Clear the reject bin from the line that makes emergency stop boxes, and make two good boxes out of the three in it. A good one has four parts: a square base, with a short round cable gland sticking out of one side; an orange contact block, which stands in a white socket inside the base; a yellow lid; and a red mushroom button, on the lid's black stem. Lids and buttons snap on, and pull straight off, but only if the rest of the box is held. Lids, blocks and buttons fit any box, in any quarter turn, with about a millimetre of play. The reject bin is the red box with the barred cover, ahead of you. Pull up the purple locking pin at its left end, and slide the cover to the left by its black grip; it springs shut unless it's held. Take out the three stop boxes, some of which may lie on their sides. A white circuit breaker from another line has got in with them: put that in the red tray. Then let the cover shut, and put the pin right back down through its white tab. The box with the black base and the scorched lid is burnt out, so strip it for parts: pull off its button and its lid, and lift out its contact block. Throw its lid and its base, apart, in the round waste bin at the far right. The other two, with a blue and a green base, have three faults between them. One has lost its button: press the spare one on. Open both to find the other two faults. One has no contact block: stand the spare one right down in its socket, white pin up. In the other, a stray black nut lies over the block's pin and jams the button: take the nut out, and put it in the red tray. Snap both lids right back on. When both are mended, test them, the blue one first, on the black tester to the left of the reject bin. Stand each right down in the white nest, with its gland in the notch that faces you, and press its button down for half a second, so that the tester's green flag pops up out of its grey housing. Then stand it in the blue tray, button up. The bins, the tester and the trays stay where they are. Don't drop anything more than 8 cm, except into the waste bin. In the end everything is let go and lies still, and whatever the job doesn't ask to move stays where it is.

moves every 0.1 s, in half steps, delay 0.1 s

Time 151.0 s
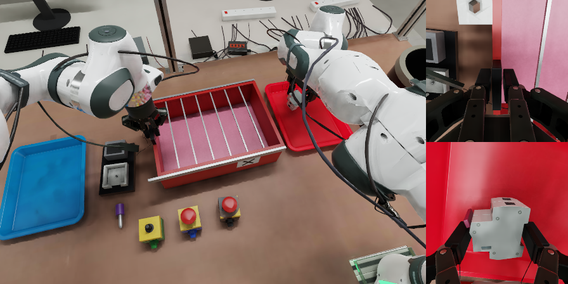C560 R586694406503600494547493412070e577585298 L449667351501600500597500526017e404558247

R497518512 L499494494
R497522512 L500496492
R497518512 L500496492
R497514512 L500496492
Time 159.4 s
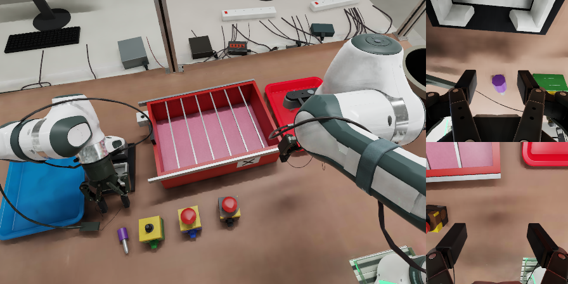C560 R561655324498600497598503520082e597545218 L422690295515582444597500525056e390554246

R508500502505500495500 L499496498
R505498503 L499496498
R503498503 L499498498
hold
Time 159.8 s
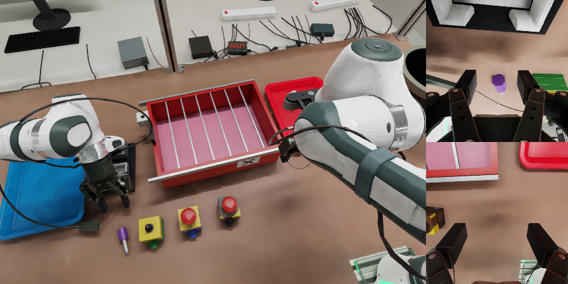C560 R562655324500600500598500521082e596546216 L422690295515582444597500525056e390553246

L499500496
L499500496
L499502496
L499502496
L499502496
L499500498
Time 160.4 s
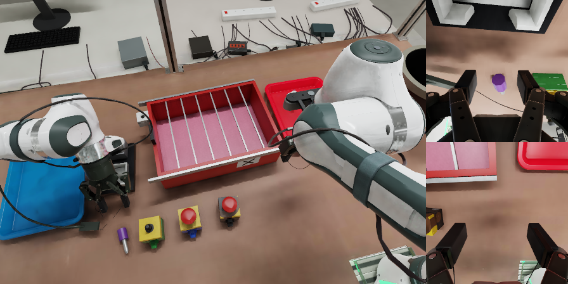C560 R562655324501600501598499521082e596546215 L422690295515582444597500525056e390553246

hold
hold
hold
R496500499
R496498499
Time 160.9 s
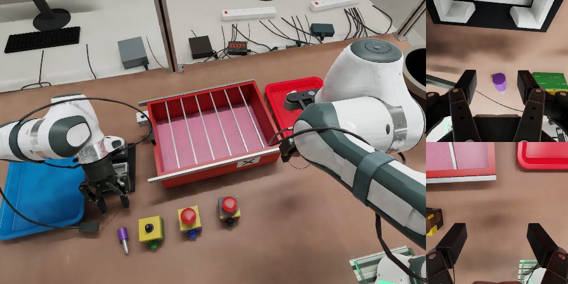C560 R563655324501600501598499520082e596546215 L422690294514582444597500525056e390553245

R496498499
R496498499
R496498501
R496480501 L500488500
R496464501 L500472498
R496482501 L508470475494494499500
R500504502 L516472450487488495500
R504514501 L523484430483484494500
R504514499 L523494425481484493500
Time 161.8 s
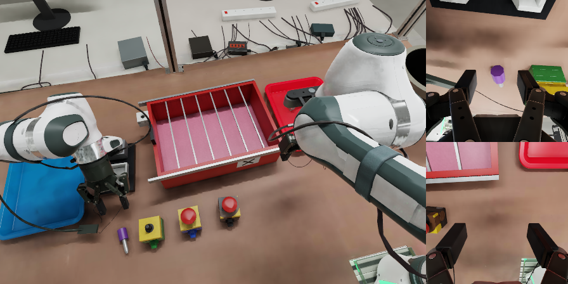C560 R561653324499600499598501520082e596546215 L423686291517580443596500528056e390551244

R506510501 L516498442485488494500
R505508503 L516498450487488495500
R505506505 L516496459489488495500
R505506505 L515496463489490493500
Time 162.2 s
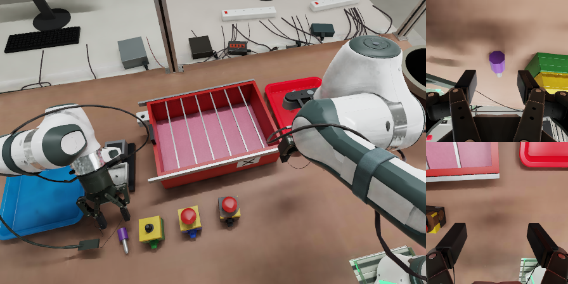C560 R561654323500600499598500520082e595546215 L426687282522575438594501535056e390550242

R505506505 L514494466491492494500
R505506505 L513494474493492494500
R501504502 L511498482495494495500
L509502490495496495500
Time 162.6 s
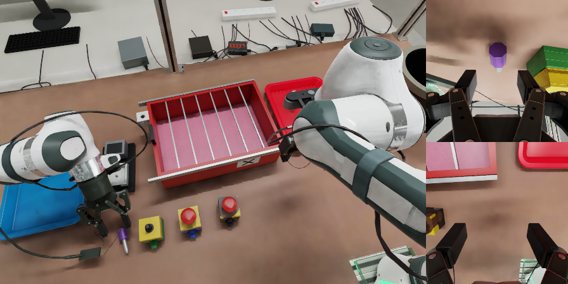C560 R562654324500600500598500520082e595546215 L427688277526573436592501538056e390549242

L508508494497496495500
L507512496497496495500
L509514496497496495500
L508512500
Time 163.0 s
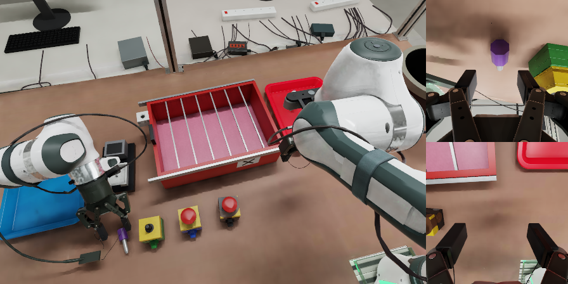C560 R562655324500600500598500520082e595546215 L427688275526571435592501539056e390549242

L507512504
L508510508
L508510508
L508510508
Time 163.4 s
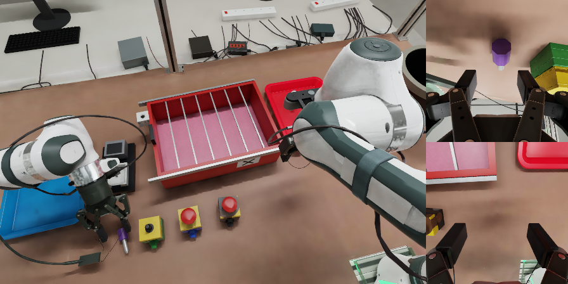C560 R562655324500600500598500520082e595546216 L427688274527571435592501540056e390549242

L506510508
L504508507
L503506505
L502502507
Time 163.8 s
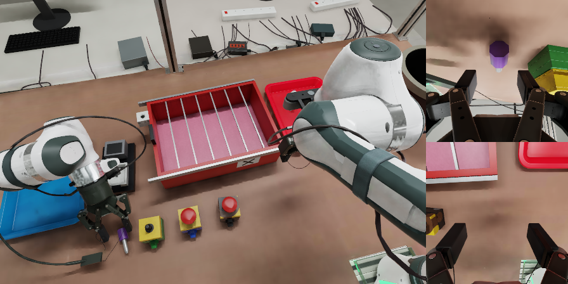C560 R562655324500600500598500520082e596546216 L428689274529571435591500541056e389550243

L504498507
L502498507
L501498504
hold
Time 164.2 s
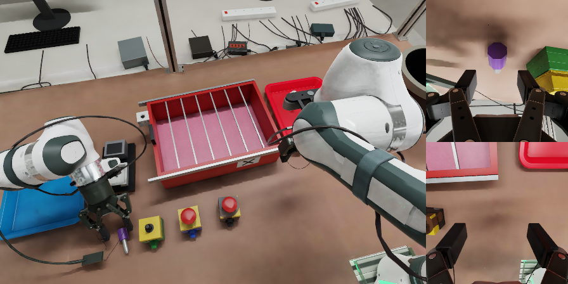C560 R562655324500600500598500520082e596546216 L428690275529571435591500541056e388550243

hold
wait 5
L500506500
L500516500
L498526500
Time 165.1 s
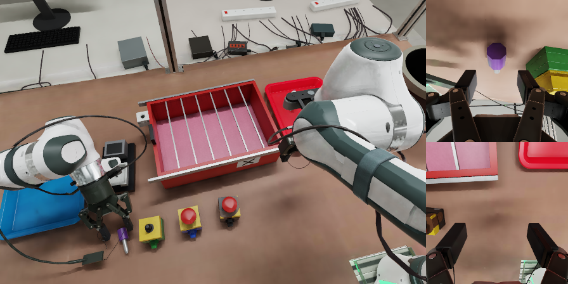C560 R562655324500600500598500520082e596546216 L428690275529570435591500540056e389551244

L500530500
L499530504
L499526506
L501524506
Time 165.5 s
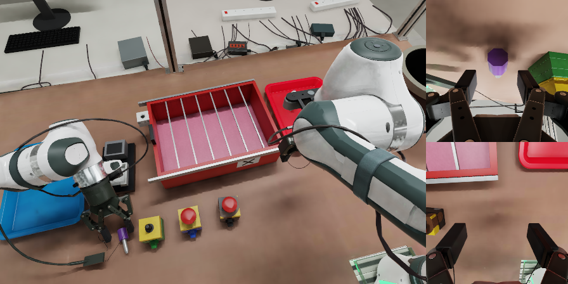C560 R562655324500600500598500520082e596546216 L428693274529569434592500540056e389553245

L499524506
L499526506
L501522506
L501516506
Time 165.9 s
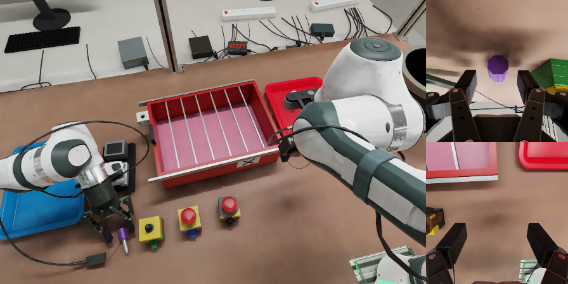C560 R562655324500600500598500520082e596546216 L428695274529569434592500540056e389554247

L501510506
L501508506
L501506506
L501506506
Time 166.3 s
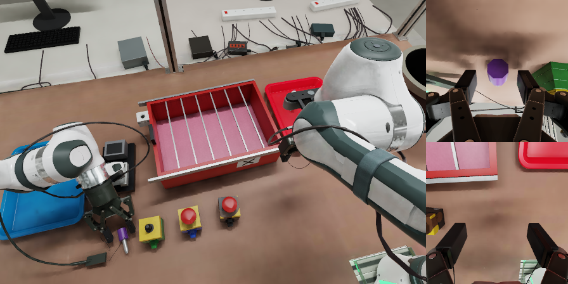C560 R562655324500600500598500520082e596546216 L428696275529569434592500540056e389555247

L499506504
L500504500
hold
hold
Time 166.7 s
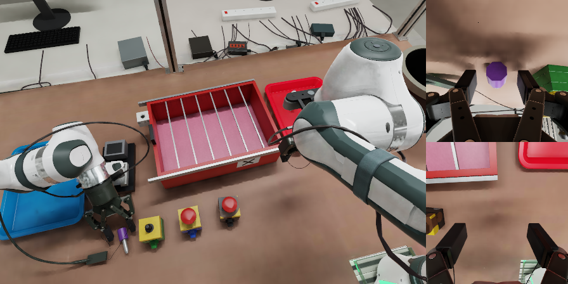C560 R562655324500600500598500520082e596546216 L428697276529570435591500540056e389555247

L501502496
L499502496
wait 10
L500496500502502500460
L500496500502502500460
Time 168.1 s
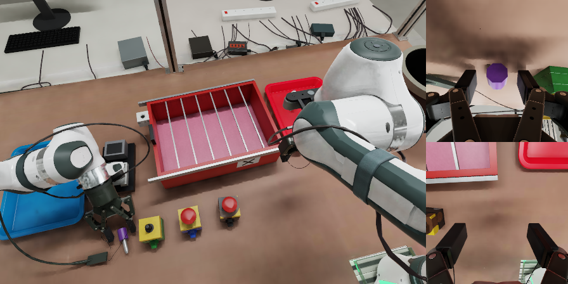C560 R562654324500600500598500520082e596546216 L428698275529570435592500540055e389555248

L500496500500502500460
L498496500500502500461
L498496500500500500474
L498496500500500500474
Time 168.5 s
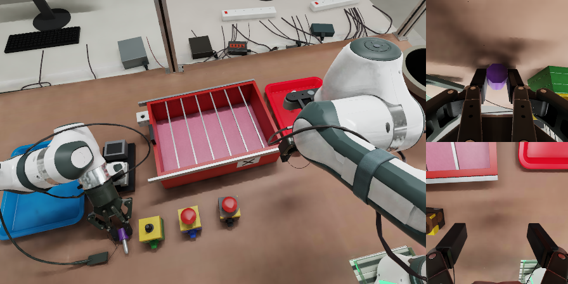C560 R562654324500600500598500520082e596546216 L429698275529570435592499540027e389555247

L498496500500500500474
L498496500
L498496500
L498496500
hold
L499480504501500502490
L500462508503502503490
L501448537517502508490
L503438563527504515490
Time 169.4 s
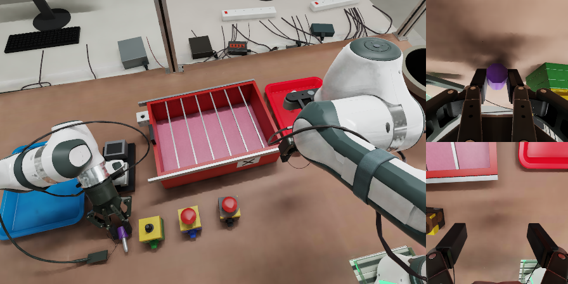C560 R562654324500600500598500520082e596546216 L429695277529572437592498540027e389553246

L503438579536506519490
L502444585540506522490
L501460564533504518490
L497468563531504518490
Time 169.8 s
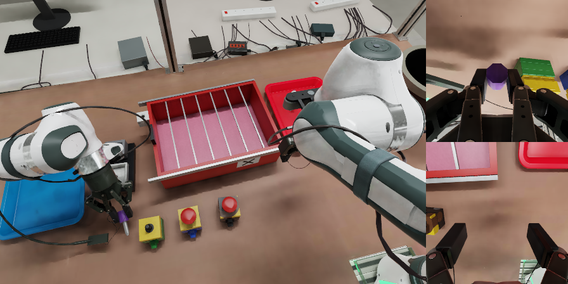C560 R562654324500600500598500520082e596546216 L431685289523583449593497537027e390547239

L495472569532504520490
L493482560526502519490
L498474567531502518490
L500470576533502518490
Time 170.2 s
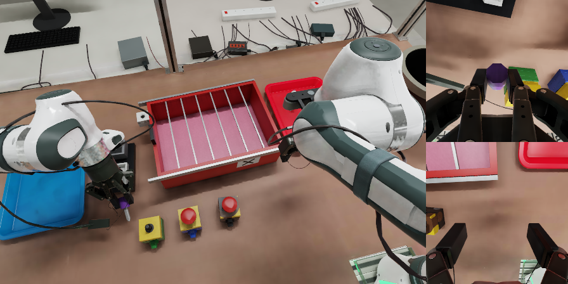C560 R562654324500600500598500520082e596546216 L431680298517591462594497535027e391543233

L498474565529502515490
L499468570531502516490
L499466578533502516490
L498474565529502515490
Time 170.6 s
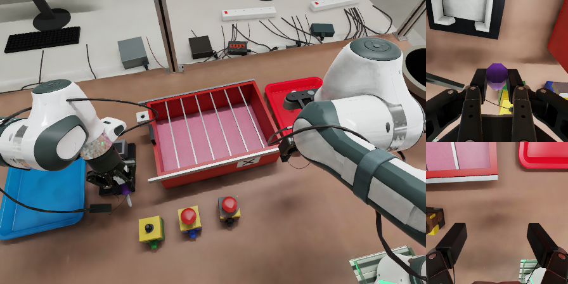C560 R562654324500600500598500520082e596546216 L432675308511597477594497533027e392541230

L501470570531502516490
L501466579533502516490
L502474566528500513490
L505470573532500514490
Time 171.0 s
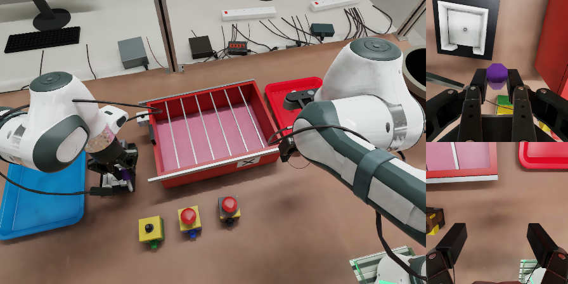C560 R562654324500600500598500520082e596546216 L432670318505600492595498530027e393540227

L505466581535502515490
L503472571530502513490
L507468574530502512490
L507464582534502512490
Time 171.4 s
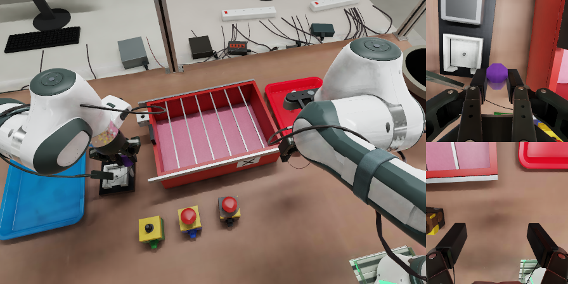C560 R562654324500600500598500520082e596546216 L433666327499600508596498528027e394539225

L505470573530500512490
L508468578532500512490
L510466587536502511490
L510472577531500510490
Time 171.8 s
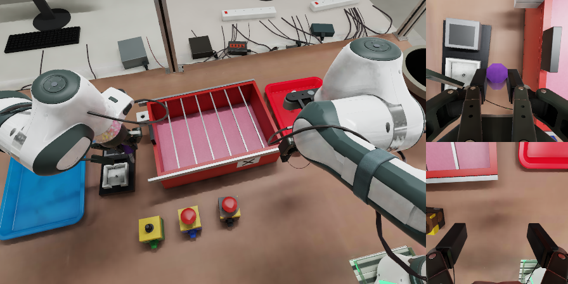C560 R562654324500600500598500520082e596546216 L433661337495597524597499526027e394539225

L513470581531500510490
L512468592534502511490
L513474581531502510490
L517476591533502510490
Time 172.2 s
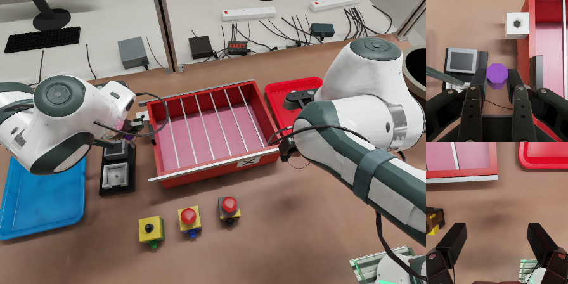C560 R562654324500600500598500520082e596546216 L433655346491592539597499524027e395539224

L519478599534502511490
L519486591531502508490
L521492592529502507490
L519496589529502509490
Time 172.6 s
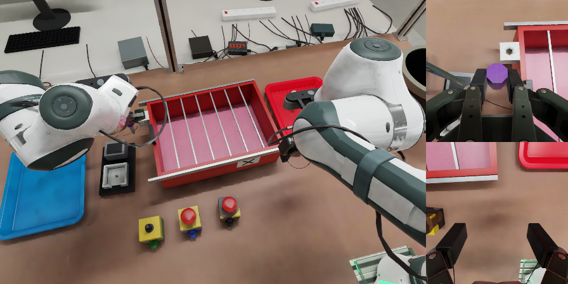C560 R562654324500600500598500520082e596546216 L434650354489584553597499523027e397540225

L519496589529502509490
L520496579525500508490
L520506571521502505490
L520512562517502504490
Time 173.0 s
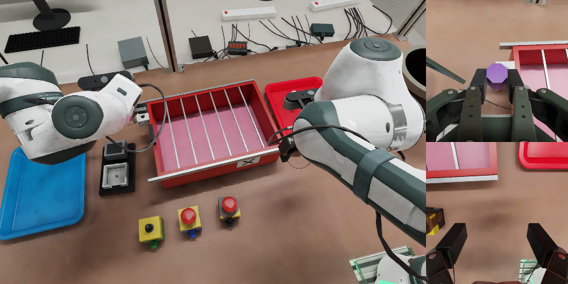C560 R562654324500600500598500520082e596546216 L434649362487577562598499522027e400542228

L517518558516502504490
L515518555515500506490
L516516551513500505490
L518512544511502505490
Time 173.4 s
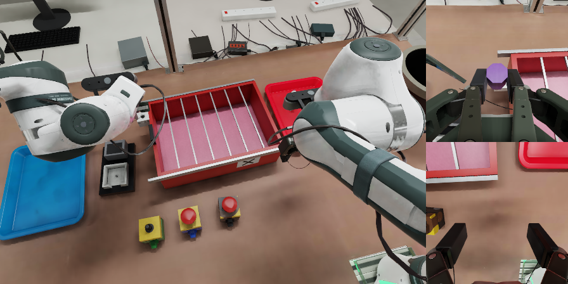C560 R562654324500600500598500520082e596546216 L434650365486574566598499521027e402544230

L519508540510502502490
L516506535508502502490
L514504534508502502490
L513504532507500504490
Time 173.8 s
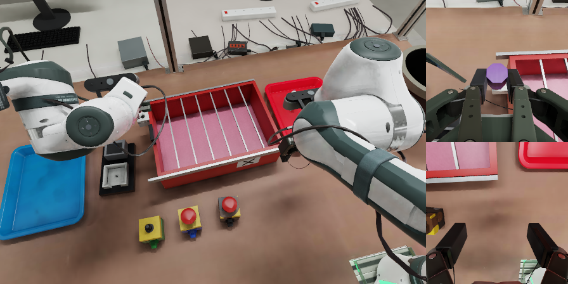C560 R562654324500600500598500520082e596546216 L435651367486573567598499521027e404545231

L513504532505500503490
L514512528
L511516523
L506514516
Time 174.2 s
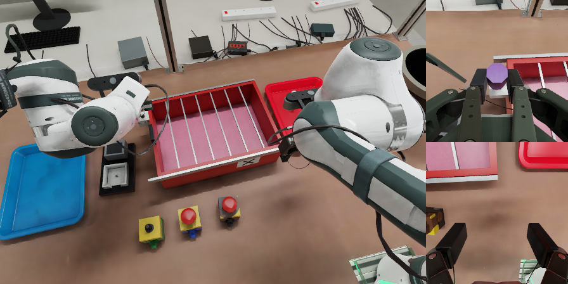C560 R562654324500600500598500520082e596546216 L436652369486572568598499521027e405547233

L504506509
L501498506
L499492504
L500492502
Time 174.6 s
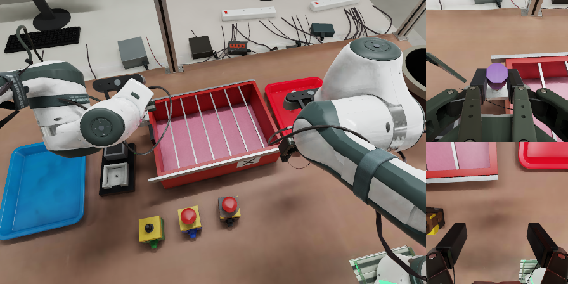C560 R562654324500600500598500520082e596546216 L437654370485571568598500521027e406549234

L500494502
L500496500
hold
hold
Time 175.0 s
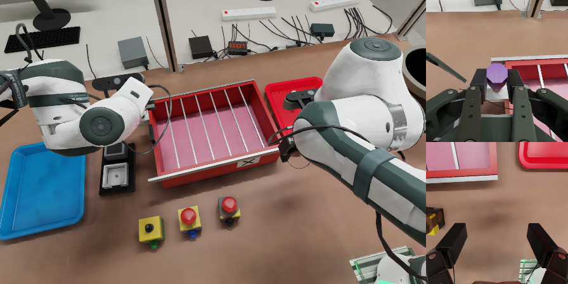C560 R562654324500600500598500520082e596546216 L437653371485571569598500521027e406549234

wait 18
L499504498
L499506498
L499510498
L499512498
L499518498
L499522498
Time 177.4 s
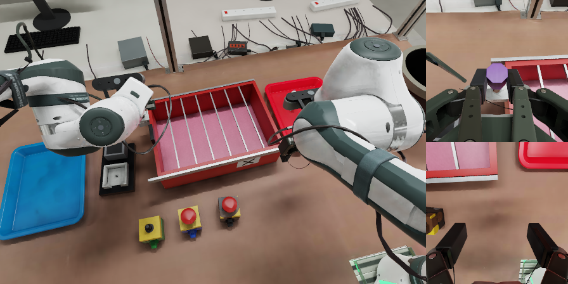C560 R562654324500600500598500520082e596546216 L437653371485571569598500521027e406548234

L498524500
L498526500
L500524502
L501524504
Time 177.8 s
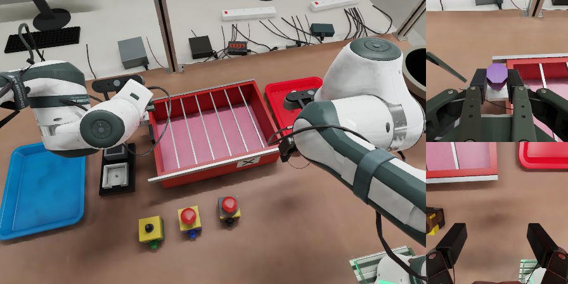C560 R562654324500600500598500520082e596546216 L436655370485571569598500521027e406549234

L503522505
L503518505
L503516505
L503514505
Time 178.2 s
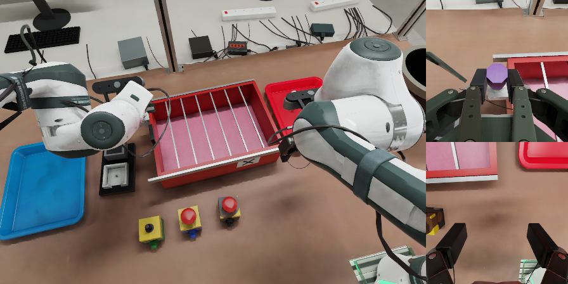C560 R562654324500600500598500520082e596546216 L436656370485571569598500522027e407549235

L503514505
L503514505
L503514505
L503512503
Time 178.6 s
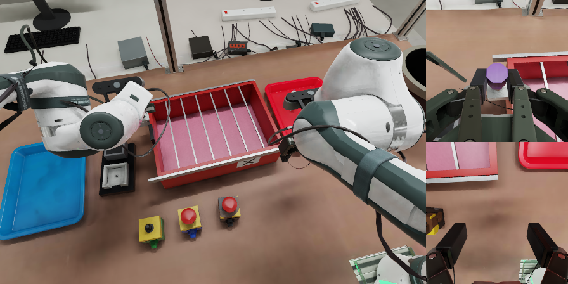C560 R562654324500600500598500520082e596546216 L436656370486571569598499521027e407549235

L503510503
L501506502
hold
hold
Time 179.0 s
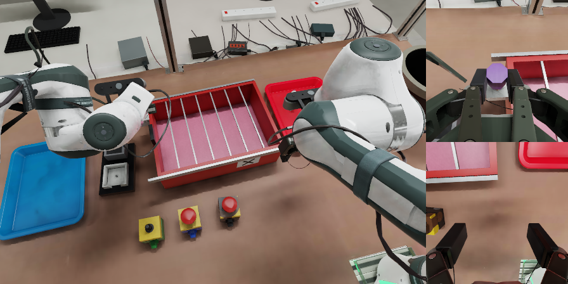C560 R562654324500600500598500520082e596546216 L436658371485571569598500521027e408550236

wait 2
L498496500
L498502500
L498508500
L498520500
L500528500
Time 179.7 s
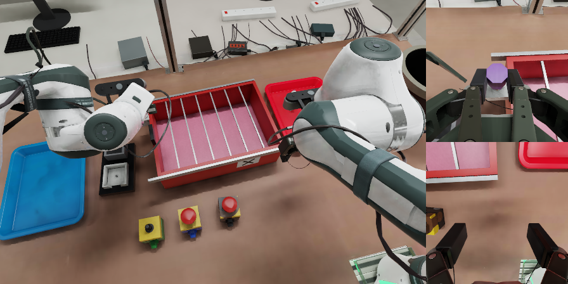C560 R562654324500600500598500520082e596546216 L436658371485571569598500521027e408551236

L500528500
L502526500
L500524502
L500522502
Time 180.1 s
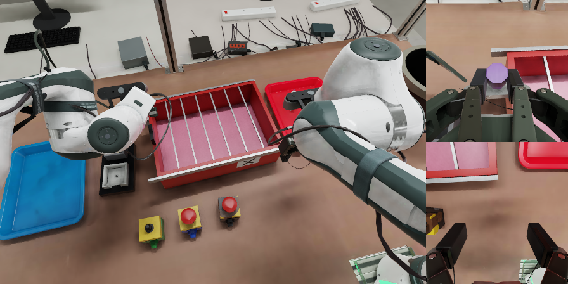C560 R562654324500600500598500520082e596546216 L436662371485571569598500522027e409552237

L500518502
L500518502
L500518502
L500514502
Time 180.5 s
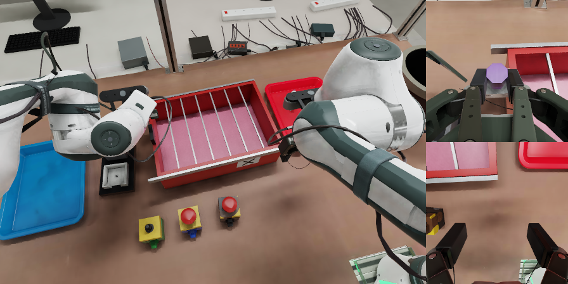C560 R562654324500600500598500520082e596546216 L436665371485571569598500522027e410553238

L500510502
L500506502
L500506502
L498506501
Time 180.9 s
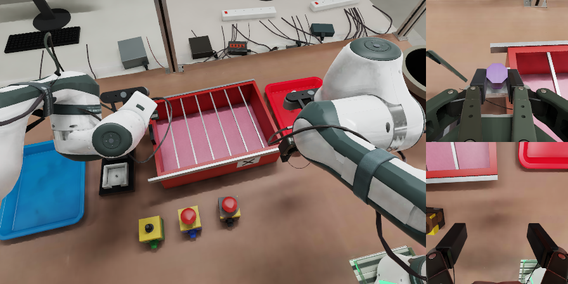C560 R562654324500600500598500520082e596546216 L436665371485571569598500521027e411554238

L498506501
L498506501
L498506501
L498506501
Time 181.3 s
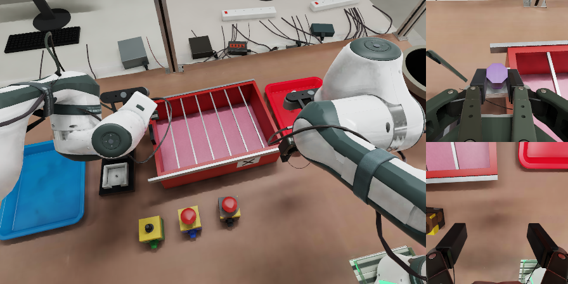C560 R562654324500600500598500520082e596546216 L436665371486571569598500521027e411554238

L498502500
L498500500
L498500500500500500524
L498500500500500500524
L498500500500500500524
L500498500500500500516
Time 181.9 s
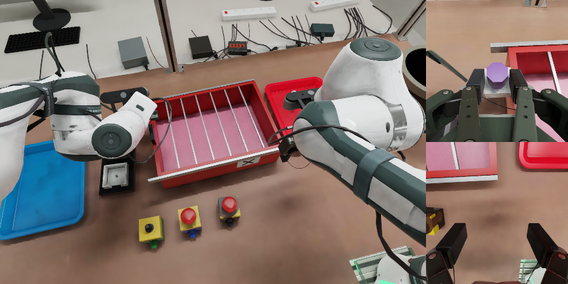C560 R562654324500600500598500520082e596546216 L436666371485571569598500521040e411554238

L503490503502500499505
L506488501
L506488501
L503488503
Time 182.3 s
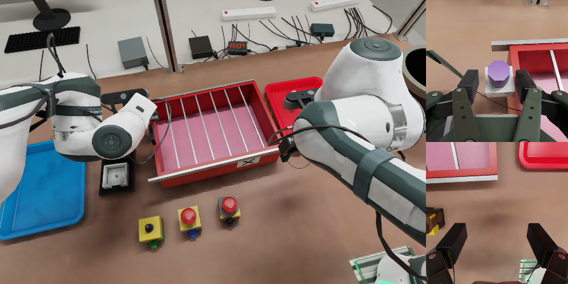C560 R562654324500600500598500520082e596546216 L436667371485571569598500521051e411554239

L501490502
L500492500
L498494500
L499496498
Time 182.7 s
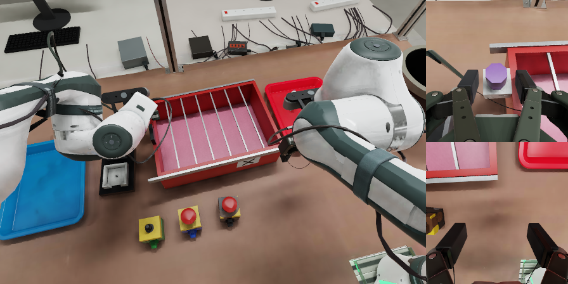C560 R562654324500600500598500520082e596546216 L437666371486571569598499521051e411554238

L499496498
L499498498
L501480486
L502464476
L508442461
L508428444
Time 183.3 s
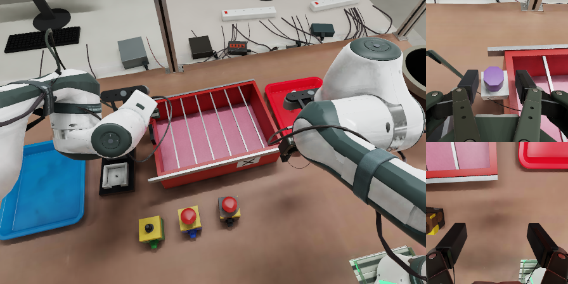C560 R562654324500600500598500520082e596546216 L438663371486570570598498521051e411553237

L504438441497500503500
L516448428499502506500
L526458420501502506500
L526474426502500507500
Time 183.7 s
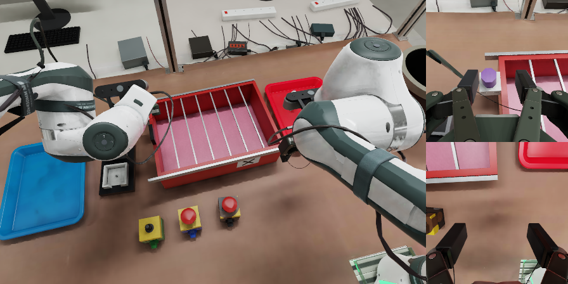C560 R562654324500600500598500520082e596546216 L441652366487568572598497520051e408547231

L536482420505498505500
L541488417505498505500
L529494431
L532496430505500503500
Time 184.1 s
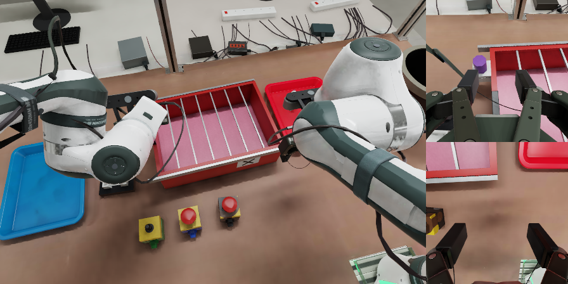C560 R562654324500600500598500520082e596546216 L449648357487565575598499519051e408543224

L533498426505500503500
L524500436
L532500430505498503500
L537500425507498504500
